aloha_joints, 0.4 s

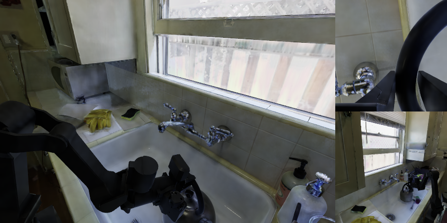R joints -34 108 37 56 -17 90, 413 -212 90, 93 -26 -25, -22 14 -97, 16. Camera 131 -401 503, 61 65 -46, 73 -68 2
[-0.587, 1.876, 0.640, 0.974, -0.302, 1.568, 0.19]

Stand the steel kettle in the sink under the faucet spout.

[-0.587, 1.870, 0.643, 0.980, -0.293, 1.566, 0.00]
